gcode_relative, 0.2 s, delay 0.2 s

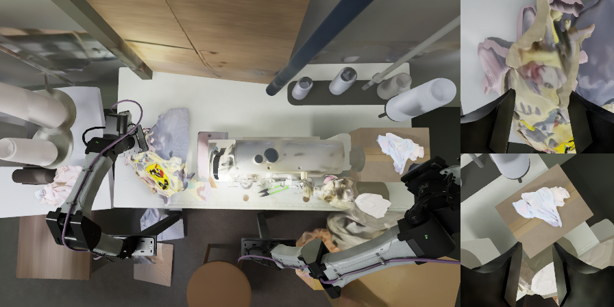R 307 -645 347, 64 -44 -63, -57 -82 -1, 37. L 388 233 61, 22 6 -97, 23 -97 -1, 60. Camera 299 -195 1068, 7 7 -100, 1 -100 -7

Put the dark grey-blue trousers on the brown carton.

T1 G91 G1 X0.0 Y0.0 Z0.0 A0.0 B0.0 C0.0 S36.3
T2 G91 G1 X0.5 Y-0.1 Z0.3 A-0.1 B-0.2 C0.1 S36.8
